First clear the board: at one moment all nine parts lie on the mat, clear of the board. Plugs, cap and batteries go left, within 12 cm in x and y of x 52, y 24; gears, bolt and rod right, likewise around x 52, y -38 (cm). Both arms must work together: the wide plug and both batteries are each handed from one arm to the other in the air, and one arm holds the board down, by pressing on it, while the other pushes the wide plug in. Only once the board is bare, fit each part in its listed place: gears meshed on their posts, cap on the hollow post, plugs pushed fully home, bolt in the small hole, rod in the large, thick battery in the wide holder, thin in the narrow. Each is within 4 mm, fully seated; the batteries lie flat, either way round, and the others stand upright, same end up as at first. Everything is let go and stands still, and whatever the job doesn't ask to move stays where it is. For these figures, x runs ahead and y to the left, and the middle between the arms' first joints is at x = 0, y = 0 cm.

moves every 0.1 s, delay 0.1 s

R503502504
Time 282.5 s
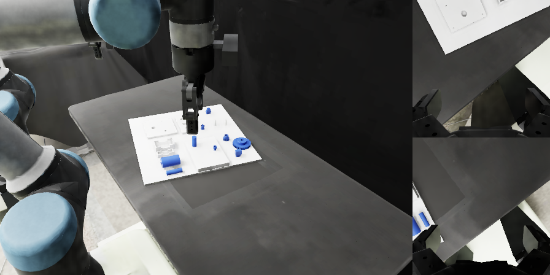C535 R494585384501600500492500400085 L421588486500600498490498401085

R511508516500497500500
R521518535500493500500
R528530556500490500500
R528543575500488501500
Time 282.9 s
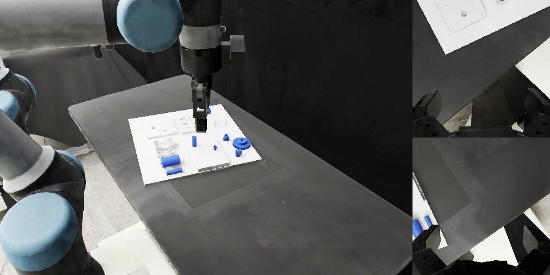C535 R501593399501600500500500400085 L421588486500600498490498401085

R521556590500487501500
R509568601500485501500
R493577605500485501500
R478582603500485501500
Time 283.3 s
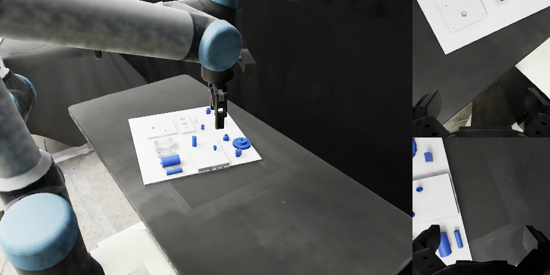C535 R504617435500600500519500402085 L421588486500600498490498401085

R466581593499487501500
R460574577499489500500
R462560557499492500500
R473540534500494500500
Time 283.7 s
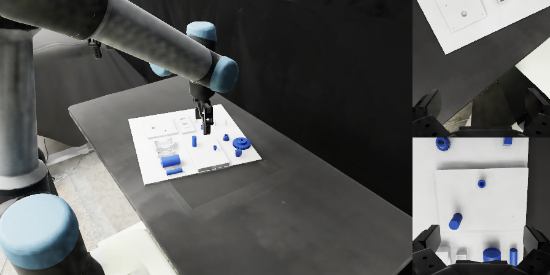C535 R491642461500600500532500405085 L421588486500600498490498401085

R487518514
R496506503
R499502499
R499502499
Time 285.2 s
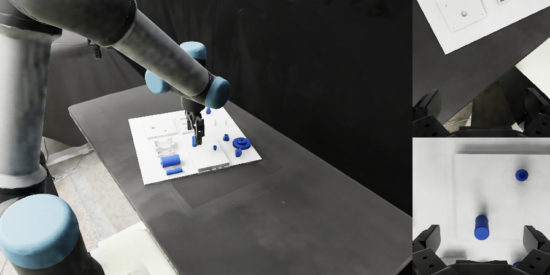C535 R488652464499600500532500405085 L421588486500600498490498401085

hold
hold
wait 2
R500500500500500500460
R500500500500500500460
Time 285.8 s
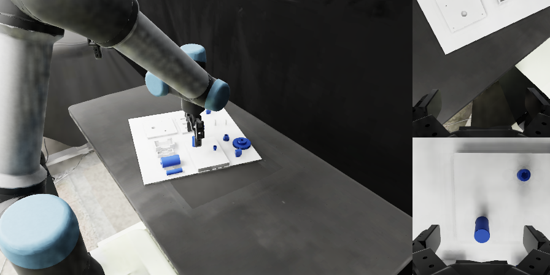C535 R488653464499600500532500405084 L421588486500600498490498401085

R500500500500500500460
R500500500500500500460
R500500500500500500460
R500500500500500500460
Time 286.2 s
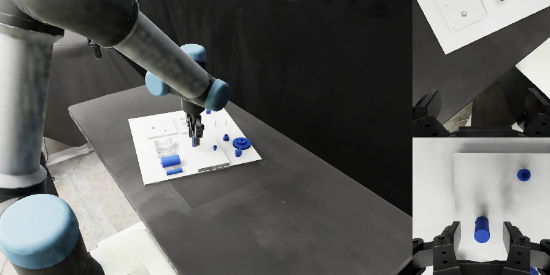C535 R488653464499600500532500405027 L421588486500600498490498401085

R500500500500500500466
R500500500500500500481
R500500500500500500486
R500500500500500500486
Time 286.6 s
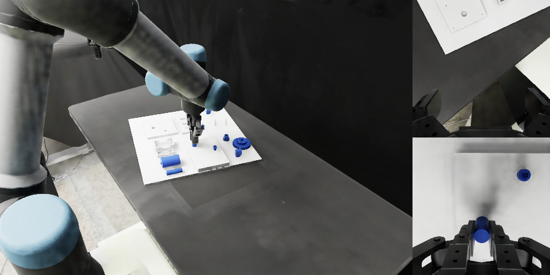C535 R488653464499600500532500405015 L421588486500600498490498401085

R500500500500500500486
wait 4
R500498500
R500496500
R500494500
R500493500
R500492500
R500491501
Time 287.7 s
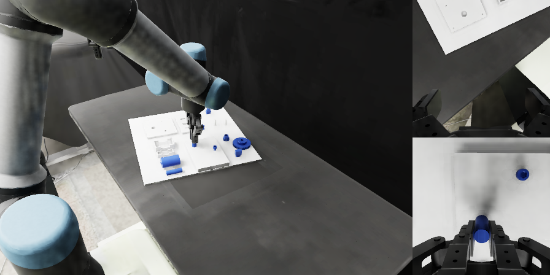C535 R488651464499600500532500405015 L421588486500600498490498401085

R501491501
R501491501
R501488501
R500484501
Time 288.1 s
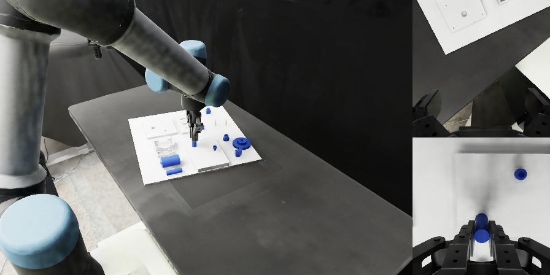C535 R488649464499600499532500405015 L421588486500600498490498401085

R504474492
R508466482
R508474485
R503487494
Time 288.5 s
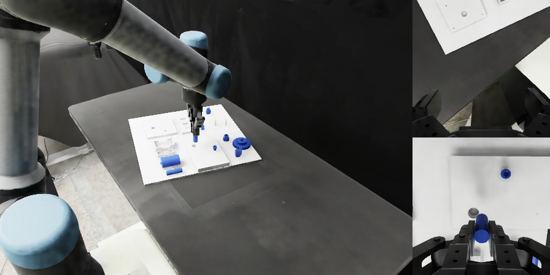C535 R490640459499600500532500405015 L421588486500600498490498401085

R500498500
R500498500
R500498501
R500497501
R500498501
hold
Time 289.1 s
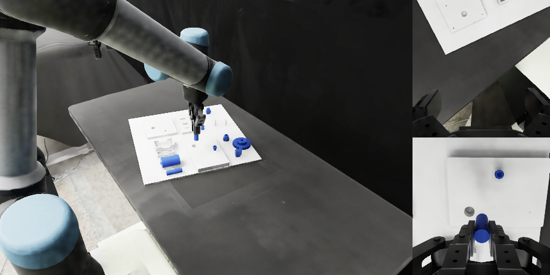C535 R490640459499600500532500405015 L421588486500600498490498401085

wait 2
R506501493
R522505474
R541511446
R553517419
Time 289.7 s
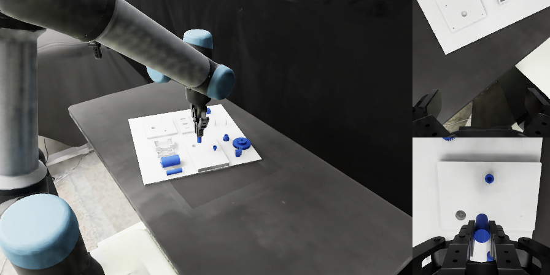C535 R497641451499600500532500405015 L421588486500600498490498401085

R553520400
R545521391
R533521393
R520519403
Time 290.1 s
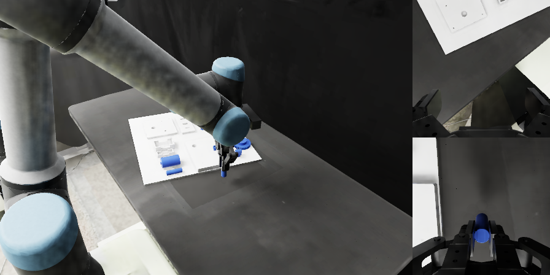C535 R515650409499600500532500405015 L421588486500600498490498401085

R509516423
R503510451
R500505478
R499501494
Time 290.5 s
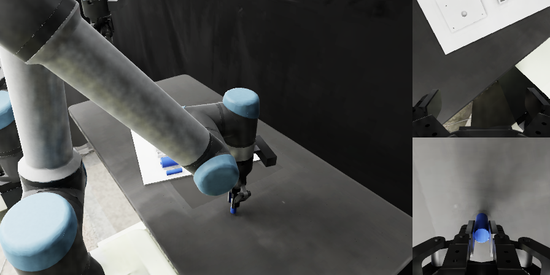C535 R517653393499600500532500405015 L421588486500600498490498401085

hold
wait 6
R500501500
R500502500
hold
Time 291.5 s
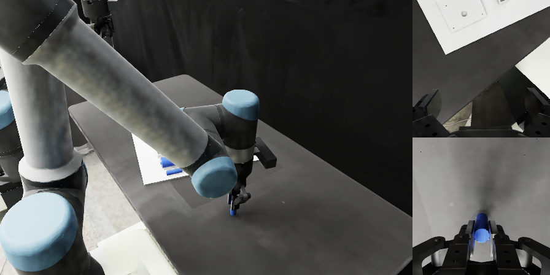C535 R517653393500600500532500405015 L421588486500600498490498401085

R499503500
R499503500
R499503500
R500503500
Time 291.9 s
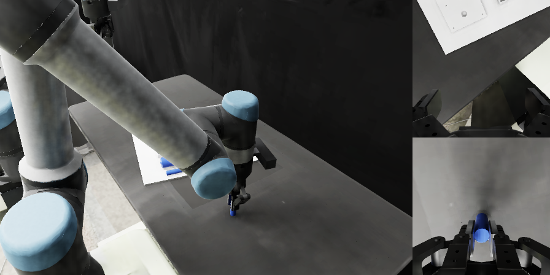C535 R517654393500600500532500405015 L421588486500600498490498401085

R500503500
R500503500
R499503500
R499503500
